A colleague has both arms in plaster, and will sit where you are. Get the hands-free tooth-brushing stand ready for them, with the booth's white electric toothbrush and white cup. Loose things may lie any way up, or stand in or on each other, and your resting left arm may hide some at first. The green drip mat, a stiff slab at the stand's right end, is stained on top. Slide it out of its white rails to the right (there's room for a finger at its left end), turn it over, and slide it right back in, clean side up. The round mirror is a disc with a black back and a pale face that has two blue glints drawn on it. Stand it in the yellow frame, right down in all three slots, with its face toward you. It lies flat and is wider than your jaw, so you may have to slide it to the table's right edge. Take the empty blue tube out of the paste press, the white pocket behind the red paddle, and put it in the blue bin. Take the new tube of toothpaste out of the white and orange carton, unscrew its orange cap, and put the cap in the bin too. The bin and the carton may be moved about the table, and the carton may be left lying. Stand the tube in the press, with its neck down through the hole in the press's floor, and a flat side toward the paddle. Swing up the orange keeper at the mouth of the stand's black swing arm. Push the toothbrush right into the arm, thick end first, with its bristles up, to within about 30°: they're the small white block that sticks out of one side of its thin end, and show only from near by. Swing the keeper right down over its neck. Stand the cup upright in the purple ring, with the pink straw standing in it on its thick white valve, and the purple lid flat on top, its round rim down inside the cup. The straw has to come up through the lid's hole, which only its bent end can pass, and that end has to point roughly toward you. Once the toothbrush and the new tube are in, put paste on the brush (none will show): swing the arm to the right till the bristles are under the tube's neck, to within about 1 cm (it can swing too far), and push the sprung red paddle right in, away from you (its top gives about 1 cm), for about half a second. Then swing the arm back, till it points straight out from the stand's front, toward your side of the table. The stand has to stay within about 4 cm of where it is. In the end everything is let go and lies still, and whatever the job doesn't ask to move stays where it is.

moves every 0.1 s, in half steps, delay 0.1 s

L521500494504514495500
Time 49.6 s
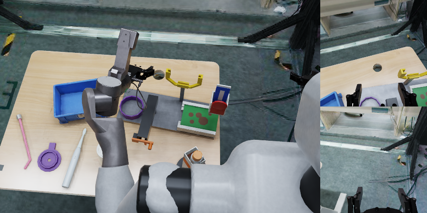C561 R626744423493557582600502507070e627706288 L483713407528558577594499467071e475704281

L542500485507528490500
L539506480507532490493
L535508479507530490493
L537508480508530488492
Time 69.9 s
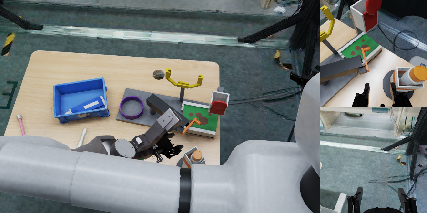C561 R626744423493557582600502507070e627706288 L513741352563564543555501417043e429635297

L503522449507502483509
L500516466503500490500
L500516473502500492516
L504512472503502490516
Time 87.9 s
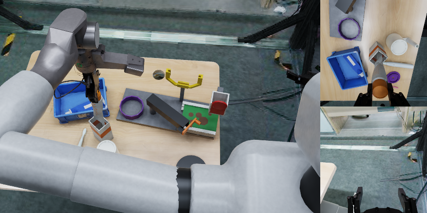C561 R620740421484557581598518507070e626707287 L452708376498600497499497400029e431624300

R469476485497500524500 L523444513509502497490
R467472486496500526500 L540466514517504486490
R454468478494500534500 L561482512524508476490e485554454
R450460479495502538494e481502488 L578486513528510469490e490520449
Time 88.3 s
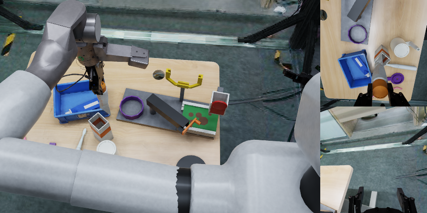C561 R612735417472555578593537507066e622707286 L458700377504600505497505400029e430622296

R451462477494502540494e485502487 L577482515530510469490
R453464476496500536494 L566482511529508471490
R453464476496500536500 L560486507526508474490
R451464477495500538500 L563488506526508474490
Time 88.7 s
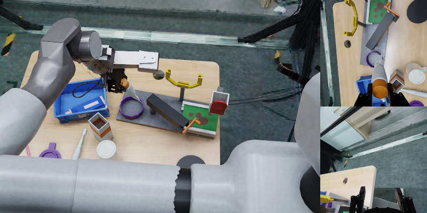C561 R601727412457548576579562505059e617708284 L475698380528593524493527404029e430620287

R452462478494502540500e472500488 L567488505527508473490
R452462478494502540494e475500486 L565490505525508472490
R453468476494500536494 L567492505525510472490
R451466475493500538494 L569490506525510472490
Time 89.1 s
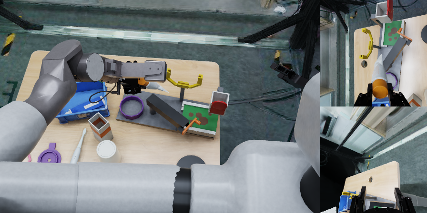C561 R591719408445538575558581502054e610708281 L489696381548579538495546411029e431616283

R451462477495500538500 L570490504526508470490
R452462478495502538500e484498476 L572490505526508470490
R453466476493500538500 L570492504525510472490
R450470473493498538495 L572492505526510470490
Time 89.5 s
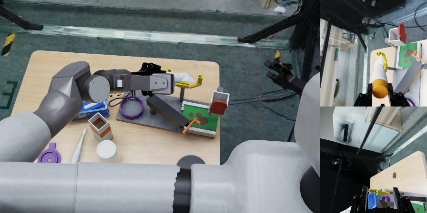C561 R581710403437523574533595498050e602707278 L503694383565559548500563422029e430619284

R449466474493500538495e504500466 L572494505524508469490
R468484482494500519500e520504475 L541498504512504481490
R472488483495498515500 L534496504511504484490
R471480485498498522500 L539490509518504482490
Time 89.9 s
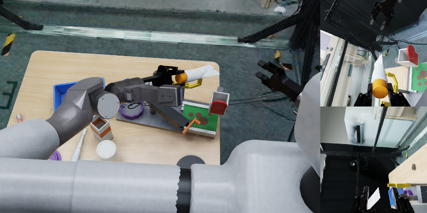C561 R573704399433512573512599494046e603707273 L515694383576540551508572431029e429627289

R467478484497500524500e504500478 L544492505516506480490
R480490490496500513500e528504481 L524496503508504488490
R483498489498498508494 L517496505507502492490
R484490491499500510494 L519494506509502490490
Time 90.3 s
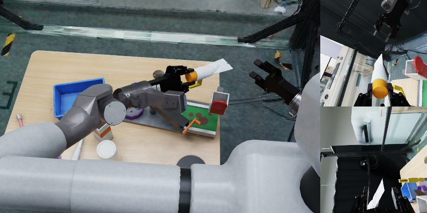C561 R569701397432505573499600492046e604707270 L522693383581529551513576437029e428634292

R482488490499500512500e522502488 L522494504507502490490
R486490492497500510500e539504489 L515496505507502492490
R486498490498498506500 L513494504506502493490
R488496492498498508500 L513494506506500493490
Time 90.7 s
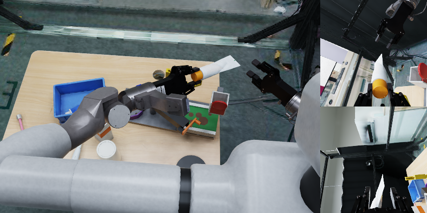C561 R566699396432500573491599491040e608707268 L526692384584521550516579441029e429639294

R489494495500498508500e531502495 L513494506506500493490
R489494495498500508500e543502494 L513496504506502493490
R490502493 L507494504506500495490
R493500494 L501494504
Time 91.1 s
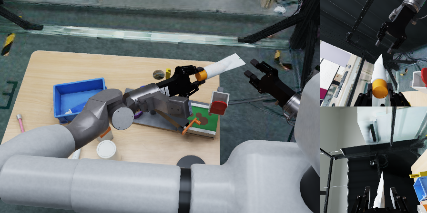C561 R564697395432497573485598490040e613707267 L529692384585515550519580444029e429643295

Re515500500 L497496503
Re515500500 L499496502
L499496502
L499496504
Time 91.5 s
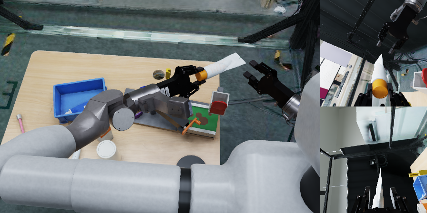C561 R563698395431498573486598490040e615707267 L529692384585515551519581444029e429643296

L499494504
L499494504
L499496504
L499496504
L497494503
L497494503
L499496504
L499494504
L499494504
R485502516501498502500 L499494504
R472504529 L499494504
R470508531499496504500e523504540 L499494504
R474502526e537502536 L499494504
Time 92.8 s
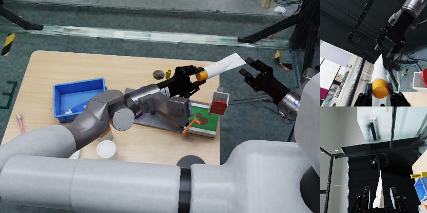C561 R560697398431496572484598490040e615708271 L529692384585515551519581444029e429643296

R480506519 L499496504
R483500516 L499496502
R488502513e522500519 L498496501
R488502511e528498519
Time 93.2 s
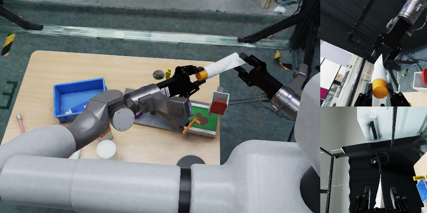C561 R556698402430495571483598490040e619708276 L529692384585515551519581444029e429643296

R489504507
R491502510
R490502512
R491502508e519498514
